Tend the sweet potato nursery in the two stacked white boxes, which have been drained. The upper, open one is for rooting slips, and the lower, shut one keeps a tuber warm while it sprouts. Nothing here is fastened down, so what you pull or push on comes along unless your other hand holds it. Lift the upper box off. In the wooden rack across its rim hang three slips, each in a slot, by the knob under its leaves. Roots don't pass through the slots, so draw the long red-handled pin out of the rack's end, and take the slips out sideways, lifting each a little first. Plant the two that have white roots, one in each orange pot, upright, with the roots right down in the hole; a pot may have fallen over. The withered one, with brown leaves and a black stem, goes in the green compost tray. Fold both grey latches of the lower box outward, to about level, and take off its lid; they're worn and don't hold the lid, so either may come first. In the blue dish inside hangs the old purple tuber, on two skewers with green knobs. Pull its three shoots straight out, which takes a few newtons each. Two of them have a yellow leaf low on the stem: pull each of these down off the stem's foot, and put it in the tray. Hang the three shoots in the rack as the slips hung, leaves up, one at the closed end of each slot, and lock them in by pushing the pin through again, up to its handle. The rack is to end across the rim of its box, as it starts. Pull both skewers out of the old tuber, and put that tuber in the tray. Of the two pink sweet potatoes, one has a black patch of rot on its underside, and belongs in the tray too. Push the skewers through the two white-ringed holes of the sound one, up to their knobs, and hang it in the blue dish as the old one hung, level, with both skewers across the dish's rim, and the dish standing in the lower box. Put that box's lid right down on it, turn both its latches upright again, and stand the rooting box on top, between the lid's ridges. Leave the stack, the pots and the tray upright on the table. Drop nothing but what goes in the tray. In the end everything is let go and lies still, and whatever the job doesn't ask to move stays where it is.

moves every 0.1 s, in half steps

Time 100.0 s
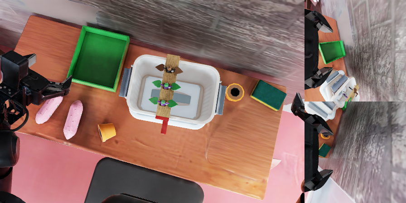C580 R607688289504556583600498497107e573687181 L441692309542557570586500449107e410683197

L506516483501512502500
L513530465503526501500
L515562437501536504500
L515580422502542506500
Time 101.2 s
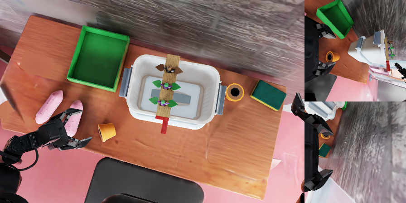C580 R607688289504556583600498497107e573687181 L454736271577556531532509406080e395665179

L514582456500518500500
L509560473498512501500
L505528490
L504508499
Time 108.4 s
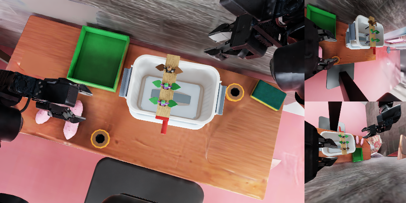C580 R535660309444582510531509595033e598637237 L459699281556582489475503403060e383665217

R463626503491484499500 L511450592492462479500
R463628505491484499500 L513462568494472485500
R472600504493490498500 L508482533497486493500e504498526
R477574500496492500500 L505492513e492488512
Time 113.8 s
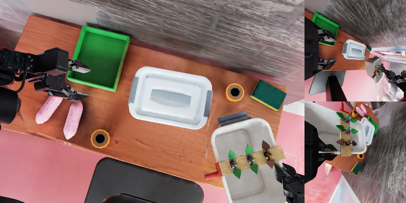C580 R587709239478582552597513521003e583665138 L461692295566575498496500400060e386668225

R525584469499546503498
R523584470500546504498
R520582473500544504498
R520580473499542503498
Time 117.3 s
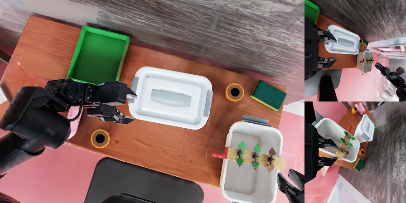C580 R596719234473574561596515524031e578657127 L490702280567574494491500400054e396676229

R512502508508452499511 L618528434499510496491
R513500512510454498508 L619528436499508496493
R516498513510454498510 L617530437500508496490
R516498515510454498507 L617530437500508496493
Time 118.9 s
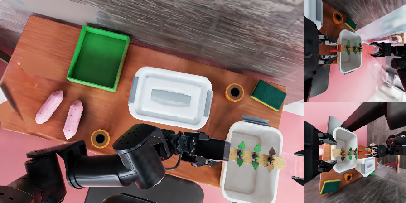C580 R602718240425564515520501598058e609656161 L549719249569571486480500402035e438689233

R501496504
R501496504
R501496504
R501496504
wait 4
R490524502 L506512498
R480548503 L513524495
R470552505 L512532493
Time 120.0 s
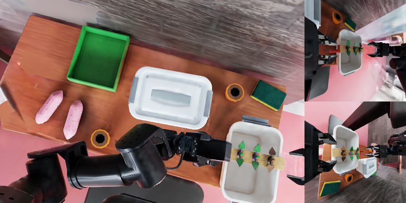C580 R600723241425565515520501598058e608658162 L551722249569571487480501402035e439690232

R469540508 L510532492
R482520504503498501460 L506530493
R494508500501498502460 L505530496e494498507
R500502500500500500460e508492504 L501518497497500499465e493498511
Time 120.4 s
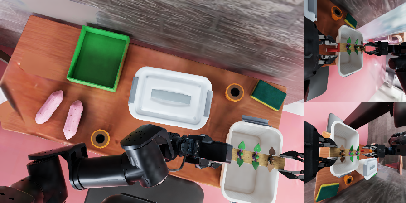C580 R597727242425564515520500598036e606661163 L553727248570570486480500402029e439690232

R498502501500500500465e507490502 L497508503500500500465
R500502496500500500465 L497502503500500500477
R501502497500500500465 L497502499500500500487
L497502499501500502487
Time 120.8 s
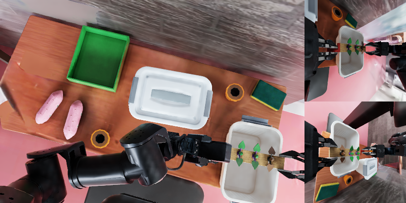C580 R597727242425564515520499598036e607660163 L553728248570570486480500402014e438689232

L497500499499500503487
L499500498
L500502500
hold
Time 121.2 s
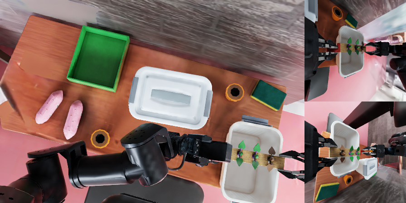C580 R597727242425564516520499598036e607660163 L553728248569571486480500402014e438689233

hold
L476502505
L454502509
L432502513
L424502514
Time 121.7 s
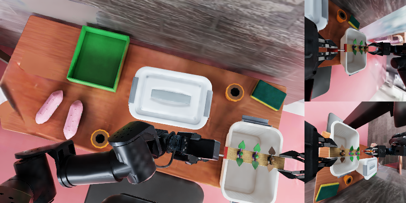C580 R597727242425564515520499598036e607660163 L544728250569571486480500402014e430689233

L416502516
L415502517
L413502518
L413502518
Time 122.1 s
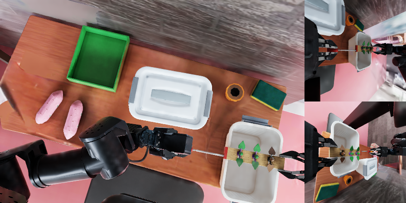C580 R597727242425564515519500598036e607660163 L529728253569571485480500402014e416686231

L413502518
L413502518
L428502514
L447502512
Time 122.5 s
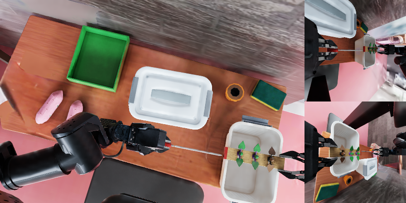C580 R597727242425564515519500598036e607660163 L513728256569571486480500402014e402680229

L476500505
L490500502
hold
hold
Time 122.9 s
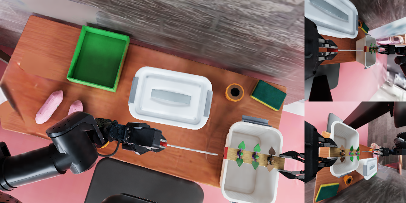C580 R597727242425564515519500598036e607660163 L510728257569571486480500402014e399678228

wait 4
R500500500500500500523 L487478494
R500500500500500500523 L474456488500502500490
R506488500500500500521 L456436486502506499490
R511474500501500502507 L446428486502506499490
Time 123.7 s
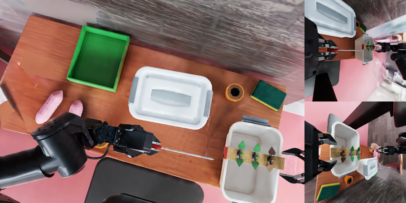C580 R598726241425564515520500598057e607659163 L504718254569570484477500403014e393673227

R519456499 L433464504500506500490
R524446495 L429500516500506500490
R520454497 L417544535501504504490
R514466497e519468493 L415566541500504504490
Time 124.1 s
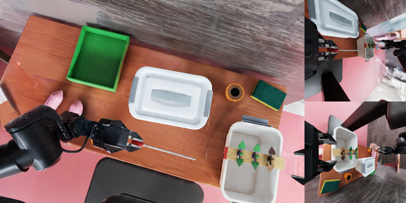C580 R602718241425564516520500598058e610654161 L491719258569570481472501404014e383664226

R504482499e514476497 L416584549500504504490
R501494497 L423586550499504503490
R496498500 L437594554499504503490
R496496501 L450596560
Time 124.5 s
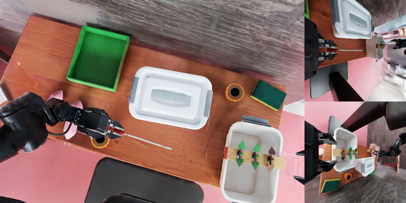C580 R603717240425564515520500598058e612652161 L477736268568570477468500405014e382662227

R496496501 L468596563
R496496501 L477598564501502502490
R497496503 L489578545
R497494503 L497556527
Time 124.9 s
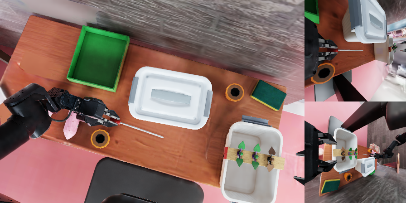C580 R603717240425564515520501598058e612652161 L472753277567571477467501406014e391671231

R497494503e507488502 L502542510
R497496503e507488502 L501540504
L503524501
R496496501 L502508499
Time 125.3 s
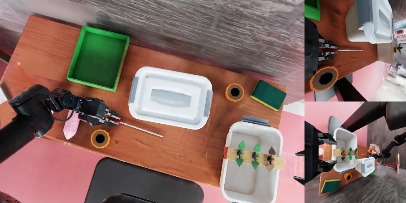C580 R603717240425564515520501598058e613650161 L472759278567571477467500406014e394673232

R497494503
R497494503
R497496503
R497496503
R499496503
R499496503
R499496503
R498496501
R498498501
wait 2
R497498503499514498500 L501500502500500500515
R495498504497526499500 L501500502500500500515
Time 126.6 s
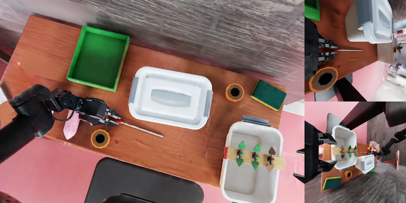C580 R603716242426564521527499596058e613648159 L472759278567571477467500406020e394673232

R492500495493538498500 L500482500500500500512
R489502493493550498500 L500462500
R486502486491552499500 L498456501
R484504485492554501500 L496460500
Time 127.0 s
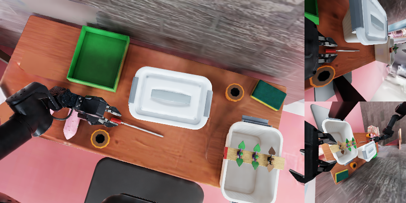C580 R602716243440567543560502580058e609643146 L473752278567571477467501406027e391671232

R483500489493554498500 L497476497
R481498494493554498500 L496492500
R480494497494554500491e438520442
R478494498494554500491e435530452
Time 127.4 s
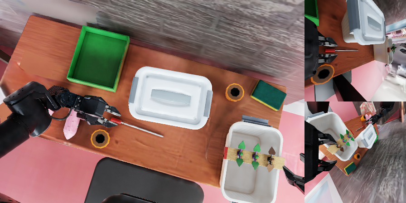C580 R600716243462571560587504550053e598646134 L473750278567571477467501406027e390670232

R477490502493554498486
R475488503493554498490
R474486505495552498486
R474486505497552497490
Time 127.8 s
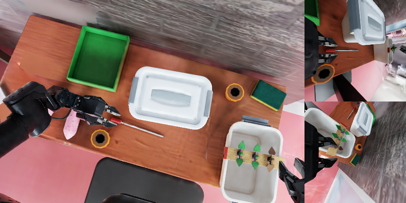C580 R597716242490576564599503511038e586655130 L472750278567571477467500406027e390670232

R473486508495552498486
R470486511496552500491
R470480516497532497493
R467480515497516497500
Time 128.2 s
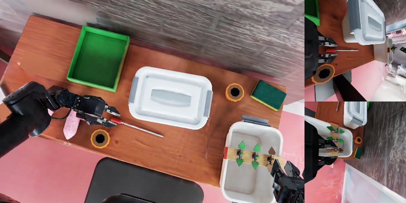C580 R592714242511580559598500482026e572670135 L472750278567571477467500406027e390670232

R483486511501506497500
R491492510e495504504
hold
hold
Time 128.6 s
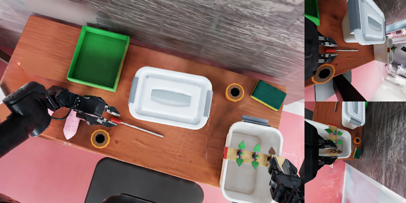C580 R590713243512579560598500480025e570672138 L472750278567571477467500406027e390670232

hold
hold
R499522509498498501500
R497546520498496501500
R496550518
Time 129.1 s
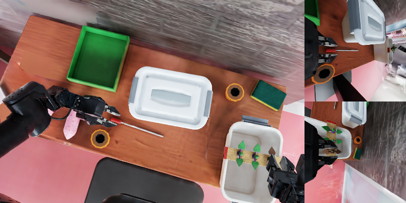C580 R591718245512579560598500481025e571672138 L472750278567571477467500406027e390670232

R495542510
R497524503500498500475e513490495
R497510499500498500475e509492495
R499502496498500501485
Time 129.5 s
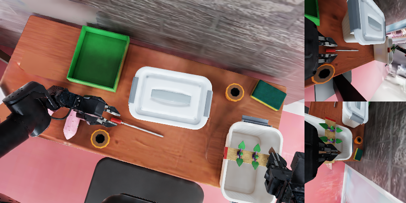C580 R590722246511579560598500482006e573671138 L472750278567571477467500406027e390670232

R499502498498500501495
R499502498500500500495
R499502498500500500495
R499494498
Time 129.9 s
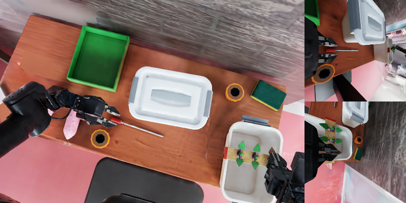C580 R590722246511580560598500482006e573671137 L472750278567571477467500406027e390670232

R499484498
R498482490
R497482480
R489490459
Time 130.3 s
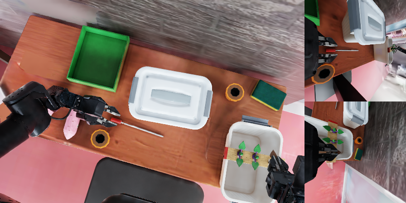C580 R590719243511579560598500482006e572669135 L472750278567571477467500406027e390670232

R487496447e486450441
R489484449e487452447
R491470454
R496438474
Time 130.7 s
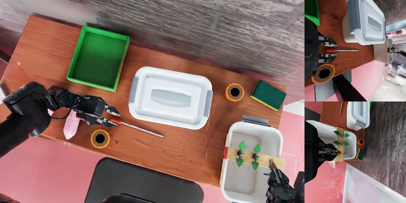C580 R587714235510580559598501483006e570662127 L472750278567571477467500406027e390670232

R499418485
R506422500
R512438508505502496495e514516520
R507468506e517500506
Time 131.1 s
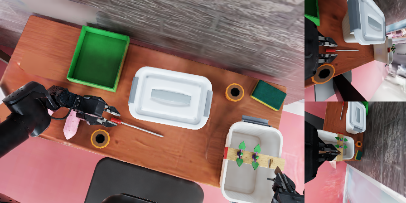C580 R586702233510580559598501482006e569666130 L472750278567571477467500406027e390670232

R513488501
R504498500
hold
hold
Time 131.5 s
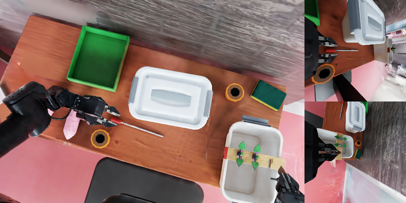C580 R587701233510580559598500482006e571665130 L472750278567571477467500406027e389669232

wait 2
R478496510502488506495 L504472499495498498500
R456490521504476511495 L508444499489498498500
R430486530504464518495 L511412502487498499500
R412484539505454524495e592462519 L515394501484496497500
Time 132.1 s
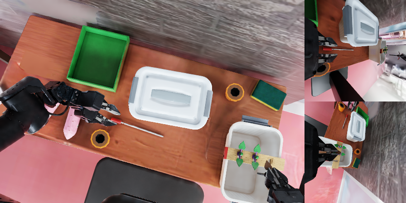C580 R576699239490578562599512502006e578663132 L474738278568567472469491405027e386666233

R403482549507452525495e603462534 L517400500484496497500
R400492542504454522495 L516414498486498497500
R394494546506456521495 L517424500486498497500
R392494553506458521495 L517430504487498499500
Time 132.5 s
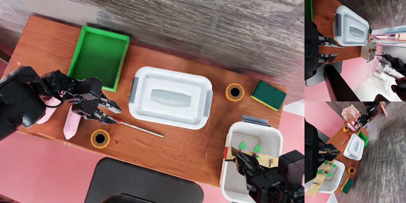C580 R555697248458571557590527533006e595660143 L477721277570562465471480406027e384662235

R390494554506460521495e561516601 L518434504487498499500
R389490557508460521495e547522608 L520436503487496499500e508504510
R389492552508458521495 L518438504488496496500e510508509
R391490556508458521495 L522438502487496494500
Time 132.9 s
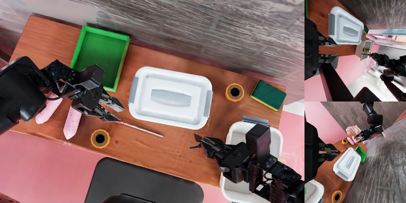C580 R536696256436562545575538555006e602664161 L480710276571558461473471408027e384662237

R389490557508460521495 L520444503486498497500
R388488559508462521495 L520446501487498499500
R385490558508462521495 L520454503489496498500
R385492558508462521495 L520460503488498496500
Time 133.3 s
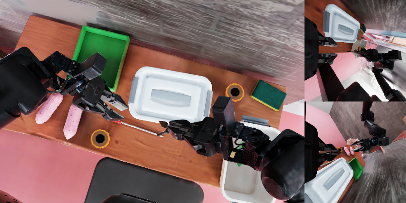C580 R514696266418550527551544574006e598673184 L483700276573553456475461411027e386663240

R410492545506470517495 L513478501493500498500
R435494533506480511495 L506492504
R468498516504490505495e477510530 L504498499
R485496506e485508510
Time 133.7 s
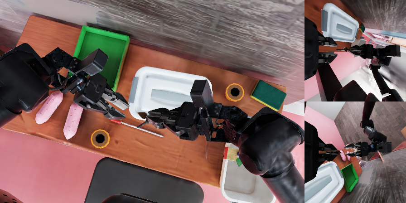C580 R501695273410542515535545582006e592676198 L484698276573551455475459413027e388663242

R496498501
hold
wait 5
L516510492501500497500
L533522485
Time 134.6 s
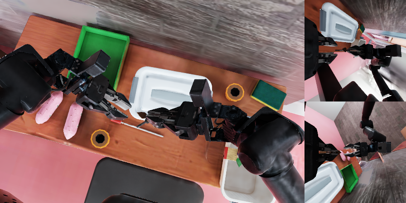C580 R500695273410542515534545582006e592676198 L487699276574551456475460412027e389664242

L538524477
L535522478
L532520482
L531520480
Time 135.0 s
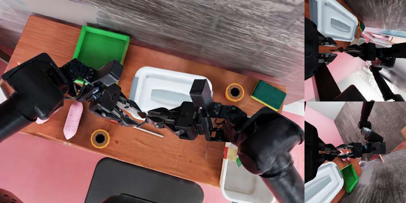C580 R500695273410541515534545582006e591676198 L494703272574550455474460412027e393669241

L529520481
L529520481
L517512489501500497473
L507504495499500498473
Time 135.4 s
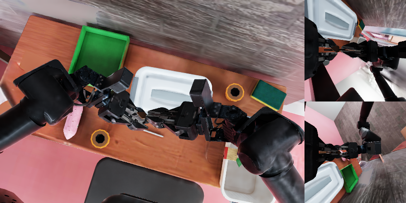C580 R500695273410541515534545582006e591676198 L498706269574550455474460412011e395671240

L498502501500498500483
L498502501500500500495
L498502501500500500495
L498500501500500500495
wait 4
R500500500500500500519
R500500500500500500519
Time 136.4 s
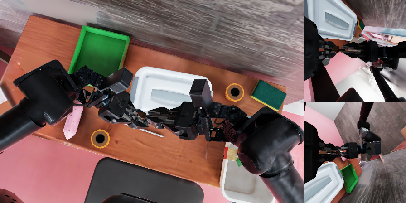C580 R500695273410541515534545582013e591676198 L498706269575549455474460412006e395671240

R500500500500500500516
R500500500500500500505
hold
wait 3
R513488500 L500502500
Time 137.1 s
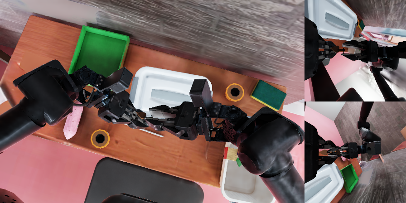C580 R500695273410541515534546582023e592676198 L498706269575549455474460412006e395671240

R528476500 L499502503
R547468499501506497500 L482514520502492506495
R559464497502512495500 L465528537504484509495
R565480486505530490500 L442542562507476512495
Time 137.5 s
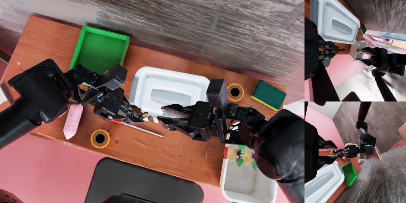C580 R510688273413543522542543580023e595674192 L494710274576553462482461410006e393670239

R566496477509546484500 L431548577508474514495
R566518458506552483500 L425548590506474515495
R570528452506552483500e477504353 L428542593507476512495
R576542446504554483500e468486337 L430540597507478512495
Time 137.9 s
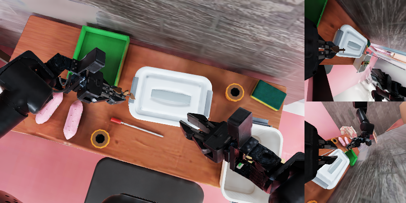C580 R525690269434550556574529560023e594673168 L479719291575562478501465406006e390668239

R580550444505554485500 L430538597507478512495
R583560437503554484500 L433538600506478511495
R584566432501554485500 L435540599506478511495
R579566432501554487500 L442548595505480509495
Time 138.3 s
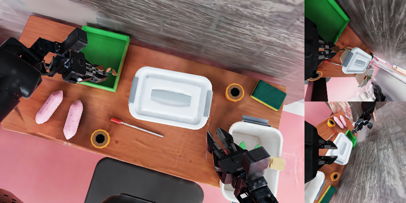C580 R544699261470551581595514527023e585664139 L465727311572569492518470406006e392667243

R581568431501554487500 L448556590505484509495
R584570432501554487500 L459568578503486507495
R586570433503554486500 L470572567502488506495
R565554446500542489500 L485574540501494502495
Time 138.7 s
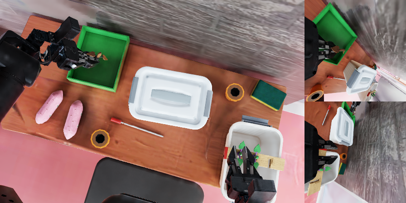C580 R561709252505547588600503493023e572656123 L457739325569572500527474408006e399669248

R544542458500530494500 L495572521
R523518481501516497500 L501572508
R505512490 L503572503
L506542500498498501514
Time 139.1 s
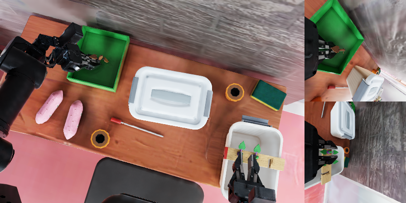C580 R567714247518547587598500480023e565655120 L456754327569572501528474408006e408673253

L506514500498498501510
L503498503502500499507
L503498503
hold
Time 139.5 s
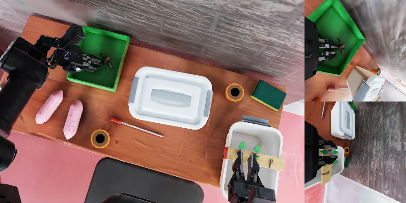C580 R567714247518547586598500480023e565655120 L456756327569572501528474408015e409673253

hold
L502500499500500500515
L502500499500500500515
L502500499500500500511
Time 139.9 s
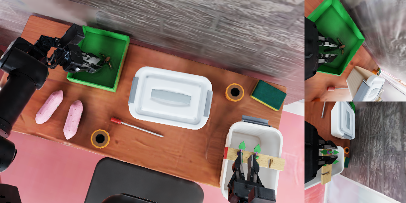C580 R567714247518547586598500480023e565655120 L456756327569572501528474408027e409673253

hold
hold
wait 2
L500480500
L500462500
